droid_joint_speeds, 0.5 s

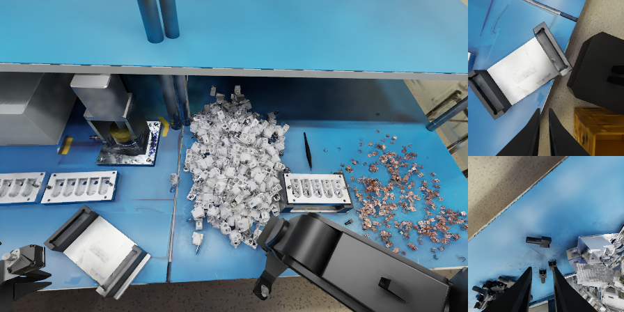R joints -74 29 103 -72 20 65 -2, 501 -217 26, 14 -8 -99, 61 79 2, 23. L joints 56 -47 -65 88 67 -34 -68, 452 205 133, 11 -32 -94, -94 -34 0, 9. Camera 432 -68 553, 50 -10 -86, -7 -99 8

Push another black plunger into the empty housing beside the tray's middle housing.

[0.00, 0.00, 0.01, 0.01, 0.00, -0.01, -0.01, 0.78, 0.00, 0.00, 0.00, 0.00, 0.00, 0.00, 0.00, 0.91]
